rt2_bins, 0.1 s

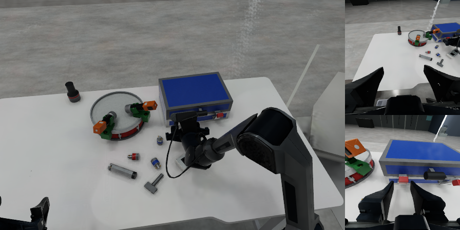R 414 -89 57, 90 7 -44, 8 -100 1, 39. L 98 303 223, 82 3 -57, 4 -100 0, 99. Camera -107 13 723, 65 -8 -76, -10 -99 2

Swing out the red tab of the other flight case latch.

0 128 128 129 128 128 128 152 128 128 128 128 128 128 0
